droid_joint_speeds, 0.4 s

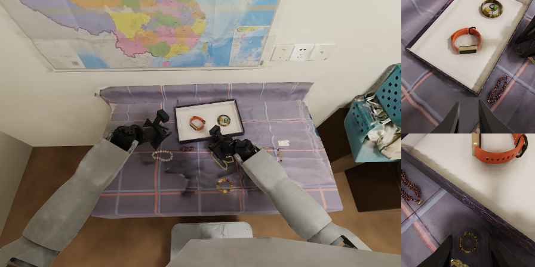R joints -2 -17 33 84 -6 -33 19, 501 0 15, 43 52 -74, 71 -70 -8, 37. L joints -1 41 -24 -100 15 31 31, 515 190 135, 44 -55 -71, -78 -63 0, 19. Torso joints -157. Base. Head 0 65. Camera 161 63 859, 43 -1 -90, -3 -100 0

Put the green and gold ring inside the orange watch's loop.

[-0.01, 0.01, 0.00, -0.03, 0.01, 0.03, -0.01, 0.65, 0.00, 0.00, 0.00, 0.00, 0.00, 0.00, 0.00, 0.78, 0.000, 0.000, 0.000, 0.000, 0.00, 0.00]
